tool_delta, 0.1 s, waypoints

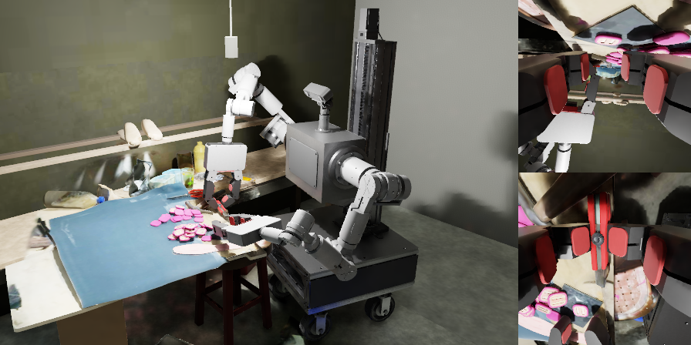R -170 831 1840, -11 99 -5, 90 12 41, 3. L -139 810 1639, -54 26 80, -82 1 -57, 61. Base. Camera 855, 0 34 94, 100 0 0

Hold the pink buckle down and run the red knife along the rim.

R500502502500500500497 L500501500500500500511
